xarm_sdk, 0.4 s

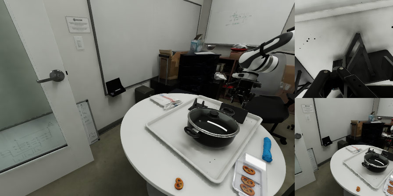R 552 -421 98, 2 35 -94, -96 26 7, 63. Camera 476 533 532, 62 -63 -47, -71 -70 -1
arm.set_servo_cartesian([551.9, -420.8, 97.7, 175.4, 19.8, -106.6])
arm.set_gripper_position(591)

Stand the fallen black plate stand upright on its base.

arm.set_servo_cartesian([553.7, -418.2, 81.1, 176.6, 18.7, -106.7])
arm.set_gripper_position(594)
